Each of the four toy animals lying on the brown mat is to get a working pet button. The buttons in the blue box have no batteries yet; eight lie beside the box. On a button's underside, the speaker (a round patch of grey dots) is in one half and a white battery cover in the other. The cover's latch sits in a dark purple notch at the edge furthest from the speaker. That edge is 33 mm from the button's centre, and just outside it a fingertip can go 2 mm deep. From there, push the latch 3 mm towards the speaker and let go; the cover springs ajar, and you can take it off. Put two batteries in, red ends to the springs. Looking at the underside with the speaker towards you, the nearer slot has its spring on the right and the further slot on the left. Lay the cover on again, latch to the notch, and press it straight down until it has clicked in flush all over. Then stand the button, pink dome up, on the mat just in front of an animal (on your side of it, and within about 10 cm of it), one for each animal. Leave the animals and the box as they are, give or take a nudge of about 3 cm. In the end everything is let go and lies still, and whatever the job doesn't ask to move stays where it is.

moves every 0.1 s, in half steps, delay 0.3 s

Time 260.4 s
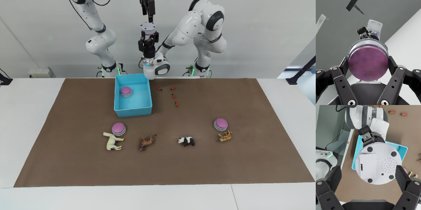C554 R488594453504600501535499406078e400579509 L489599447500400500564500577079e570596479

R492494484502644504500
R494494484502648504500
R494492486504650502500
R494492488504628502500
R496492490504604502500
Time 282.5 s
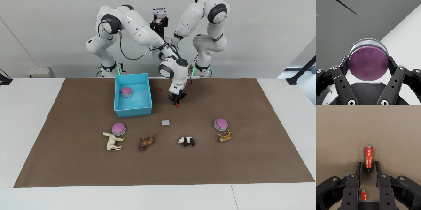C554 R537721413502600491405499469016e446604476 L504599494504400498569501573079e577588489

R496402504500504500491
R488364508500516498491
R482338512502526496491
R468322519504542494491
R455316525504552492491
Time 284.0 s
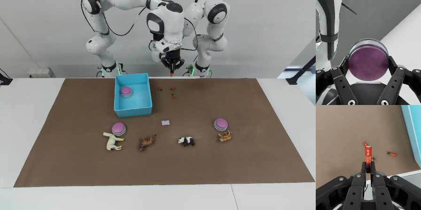C554 R523650421507600499405507531009e422585492 L504599494504400498569501573079e577588489

R431342531508566496491 L456500379502498498490
R433342529510566496491 L449502357
R433342531510566498491 L447502349502498500490
R433342531510566498491 L449502347
R433358547510562498491 L453502365502500500490
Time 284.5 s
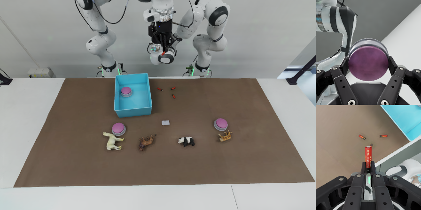C554 R511619428510599502423506563009e413582497 L501598483504400498566501575079e577590484

R433374563508560498491 L456500381
R438416579506548500491 L464500403500500500490
R442450589504536500491 L470498419
R454484587502524500491 L475498433
R458508583500518500491 L477498444
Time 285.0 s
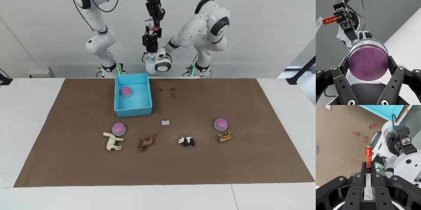C554 R499592438512599506449501586009e410581498 L493599459503400498564500577079e577597472

R465532565500514502491 L483498460
R469546547500514502491 L487498474
R477552526498514500491 L490498486
R484554514498514500491 L492498490
R486542508496512498491 L492498492
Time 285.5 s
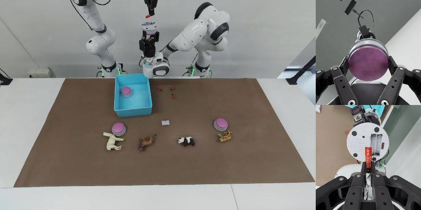C554 R493587453513599507455499589009e403579505 L490599449504400498562501578079e577600467

R488530506496512498491 L494498492
R488518506496512498491 L496498494
R488512506494512498491 L498500496
R490510504494512498491
R492510504494512498491
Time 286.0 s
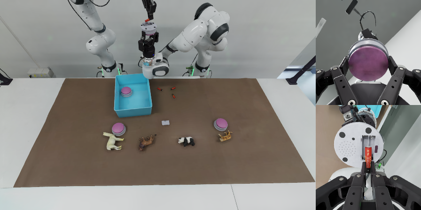C554 R492593454512599508456498590009e398579508 L489599448503400498564501577079e577601467

R488512504496510500491
R486516502498508502491
R488516496498504504491
R494514492
R498510490
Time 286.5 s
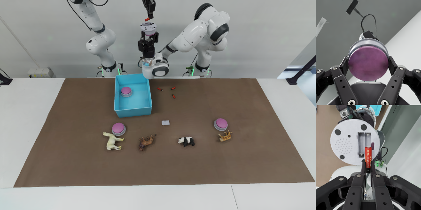C554 R492592456515599506459500591009e395579510 L489599447503400498564501577079e577601466

R502504492
R504500494
R504496496
R504496498
R504496498
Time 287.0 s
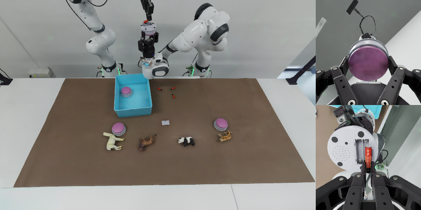C554 R490595455513599505461500592009e394579511 L489599447503400498564501577079e577601466

R504496496
R504496496
R504496496
R504496496
R504496496
R504498496
R502498498
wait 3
R496500502
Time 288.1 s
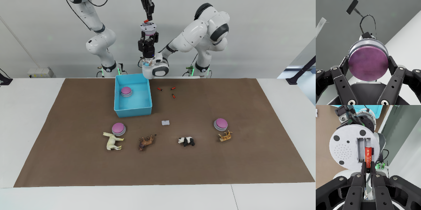C554 R491594455514599505461501592009e394579511 L489599447503400498564501577079e577601466

R496500502
R496500502
hold
hold
hold
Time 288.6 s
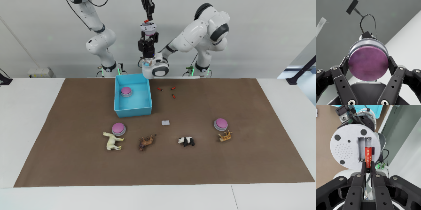C554 R491594455513599505461501592009e395579511 L489599447503400498564501577079e577601466

hold
R498508500
R498516500
R498522500
R498528500
R498524500
R500520500
R494516498
R490514496
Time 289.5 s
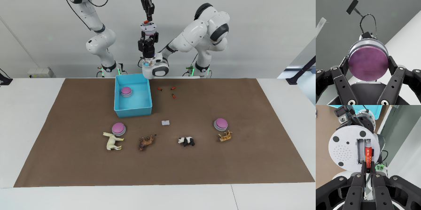C554 R491596455512599506460499592009e395579511 L489599447503400498564501577079e577601466

R486514494
R482514494
R484512498
R486512502
R488510504
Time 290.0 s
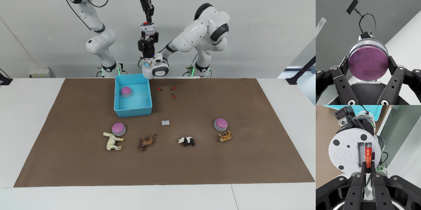C554 R490596454511599506460499592009e395579511 L489599447503400498564501577079e577601466

R490510506
R490510506
R490510506
R490510506
R490512506
R494512506
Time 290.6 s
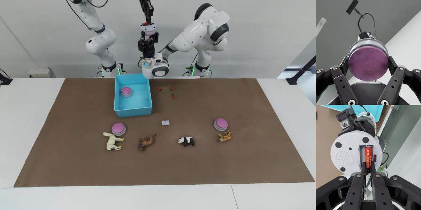C554 R490596453512599506460500592009e394579511 L489599447503400498564501577079e577601466

R496512504
R498512502
R498508500 L504498500
R498504500 L504498498
L506498498
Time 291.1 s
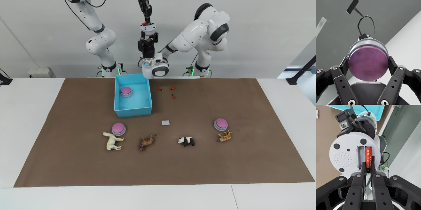C554 R488597454514599504460502592009e391579513 L489599447503400498564500577079e577601466

L506498498
L506498498
R498500500502500502514 L506498498
R498500500502500502508 L506498498
R498500500502500502508 L506498498
R504496498
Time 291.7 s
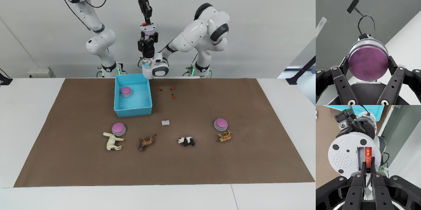C554 R488598454514599505460501592009e391579513 L488599447502400498564500577079e577601466

R510496500 L490500500
R512494500 L490500500
R512494500 L490500500
R512494500 L490500500
R510494500 L490500500
R510494498 L494500500
R510496496 L496498500
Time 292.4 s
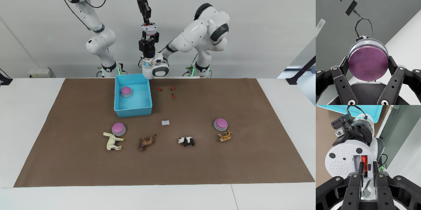C554 R487598454513599506460499592017e391579513 L490599447504400498564502577079e577601466

R510476498
R508456500
R528446525500498500509 L518498492
R547444549500494502509 L536498485
R578472578498474504508 L569498471
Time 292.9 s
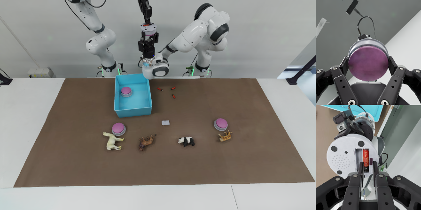C554 R488597454513599505460501592017e392579512 L489599447503400498564501577079e577601466

R602502594498458504500 L597498462
R595558574496440506500 L627500453
R577602544494428506500 L647502447
R552636503494420506500 L661502443
R526658483492418506500 L665502443
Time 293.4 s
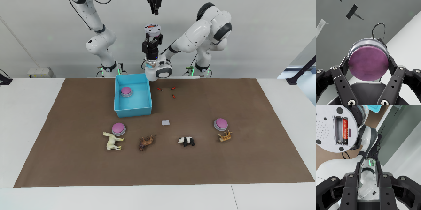C554 R500591465512599504446503584026e399579510 L497599442504400499564502577079e581599466

R509666474492418506500 L661500447
R501668474492418504500 L655500451
R496666476492418504500 L637498461e563476533
R496666478492416504500 L621498468e557482527
R496666478494416504500 L599500476
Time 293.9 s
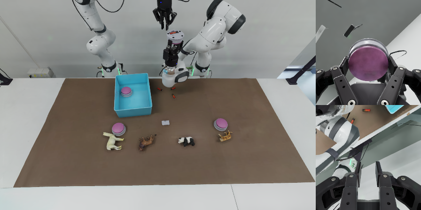C554 R512615466506600506411503545026e403579508 L526599428504400499565502576079e596594470

R498666478494416504500 L582502482
R501666474496416504500 L562502489
R503664474496416504500 L552500495
R503664474498416504500 L534498505
R503664474500416504500 L522496510e516498506
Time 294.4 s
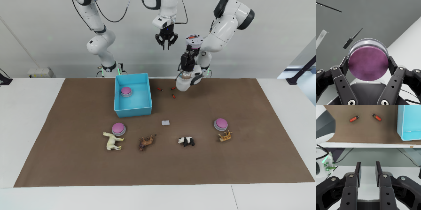C554 R515645462501600505400501490026e406580506 L547599419503400498564500577079e606591474

R502664476500416504500 L512496516e514498504
R500662476500416504500 L508498516
R498652480500426504500 L506502512
R494642484500436504500 L504504510
R490620490500456504500 L504502508
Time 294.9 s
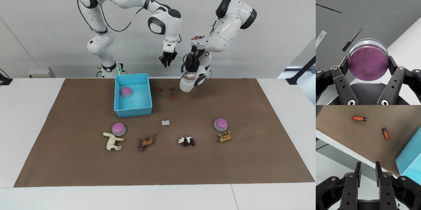C554 R519675457496600505421500439026e415581502 L552599417503400498565501576079e609591474

R488602494500470502500 L504502506
R486580496498484502500 L504500504
R484566498498492500500 L504500502
R482542498
R482522498
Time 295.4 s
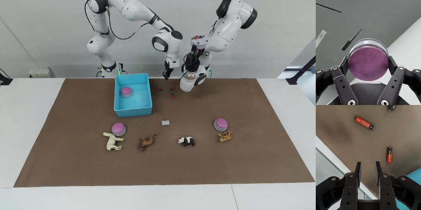C554 R521700455493600505446501416026e426585496 L552599418502400498564500577079e609591475

R482508498
R482502498
R482502498
R482502498
R482502500
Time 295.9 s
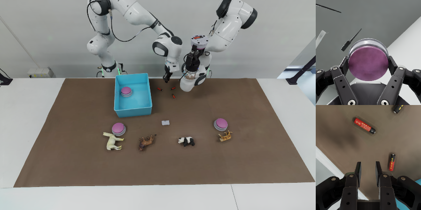C554 R521707455493600505448501414026e429587495 L552599419503400499564501577079e609591475

R484498502
R488494504
R490490504
R494490502
R496494502
hold
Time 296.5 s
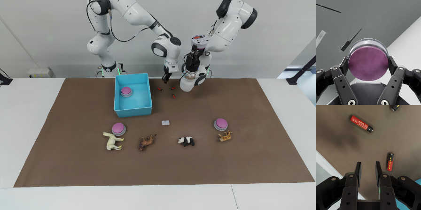C554 R519708454492600505448500414026e428586495 L552599419503400499564501577079e609591475

hold
R502504498
R504504498
R504504498
R504504498
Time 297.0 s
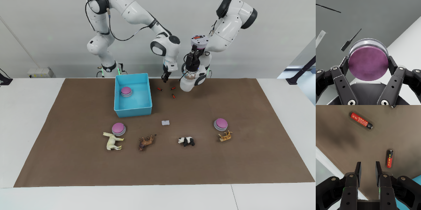C554 R518706455493600504449500414026e427586496 L552599419503400498564501577079e609591475

R504504498
R504504498
R504504498
R504504498
R504504498
R504504498
R504504498
R490514482
R479522466
R467532453500498500500
R459538447
R463542457
R469542469
R480538484
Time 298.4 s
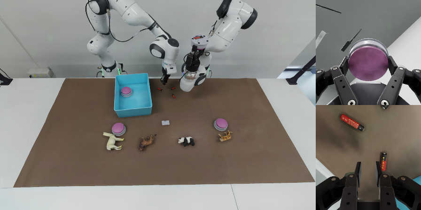C554 R516710450493600504448499414026e428586495 L553599419503400498564501577079e610591475

R486536492
R492530498
R494524498
R494520500
R494516500
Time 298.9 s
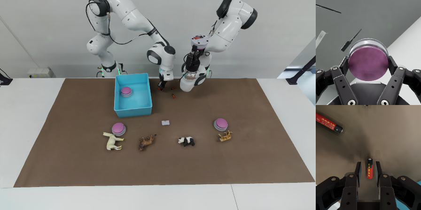C554 R512717445493600504448499414026e430588492 L553599419503400498564501577079e610591475

R494512500
R494510500
R494506500
R494504500
R494502500
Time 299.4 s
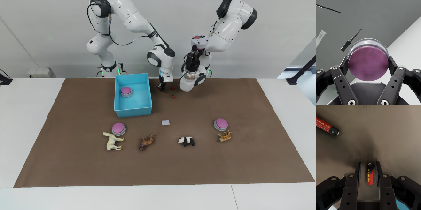C554 R512721445492600504449499414026e431589491 L552599419503400498564501577079e610591475

R494500500
R496500500
hold
hold
hold
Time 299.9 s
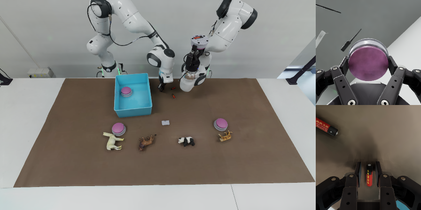C554 R511722445492600504449499414026e432589491 L552599419503400498564501577079e610591475

R500498504
R500498504
R500498504
R500498504
R500498504
R500498504
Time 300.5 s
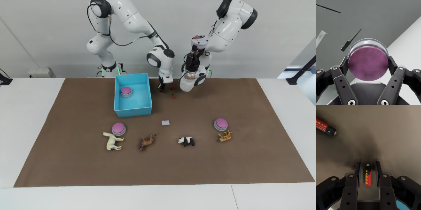C554 R511722444493600504449500414026e431589491 L552599419503400498564501577079e610591475

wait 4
R498498502500500500474
R498496502500500500474
R498478502500500500475
R496458502500500500490
R496424502500504500490
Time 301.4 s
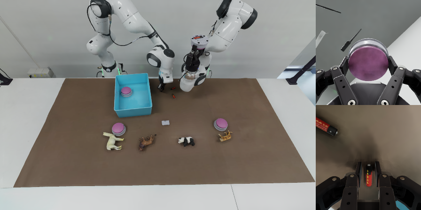C554 R511722445493600504449500414017e431589491 L552599419503400498564501577079e610591475

R494394502500506502490
R492360504498524504490
R492336506496540504490
R484322514492562504490
R476318522490576506490
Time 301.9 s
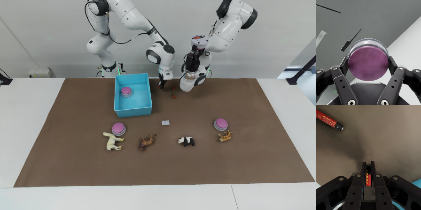C554 R511711445493600504448500415010e425586494 L552599419503400498564501577079e610591475

R463320531488584506490
R457324537488586506490
R451328539488588506490
R449328539486588506490 Le510504496
R449330539486590506490 L482500508e502504494
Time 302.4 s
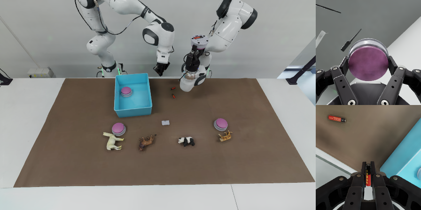C554 R507682449493600503419497441010e411581502 L552599419503400498564501577079e610591474

R449328537486590506490 L464500515
R447328535486590506490 L433500527
R447328531486590506490 L409498536
R449328531486590504490 L379498550
R451328531486590504490 L363498557
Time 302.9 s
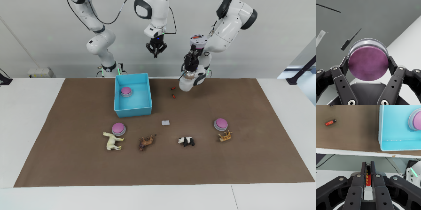C554 R497651459493600501401493493010e396579511 L550599420503400499564501577079e609592474

R451328533488590502490 L351498561
R453326535488590502490 L347500561
R453326531488590500490 L349500557
R455324529490590498490 L353500553
R470340485490586498490 L371500543e425534470
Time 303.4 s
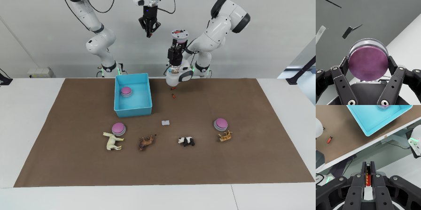C554 R487621467491600497412493547010e389580518 L526599432503400499564501577079e599594470

R483356444492580498490 L387500536e430534477
R508404404496562500490 L409500526
R527446377498546502490 L422498520
R538484379502528506490 L438496513
R536502391504518506490 L448496511
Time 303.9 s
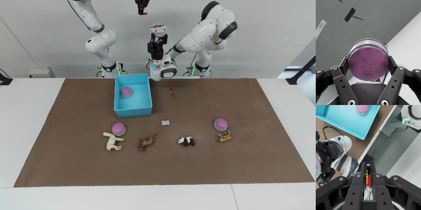C554 R477592470492599494447501585010e392580519 L500599444503400498564500577079e585599466

R526512421504512506490 L468496505
R515516442502508504490 L482496500
R507516462500506502490 L492496498
R503516474 L496496496
R500510480 L496494498
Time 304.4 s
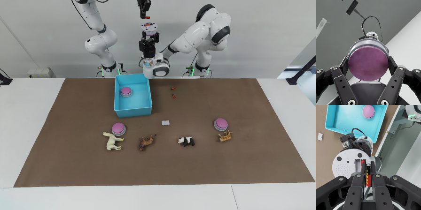C554 R482592452490599496459499591010e403579509 L490599448503400497564500577079e579602464

R498508484 L496494500
R494504486 L496494500
R494502486 L498496500
R494500486
R494500486
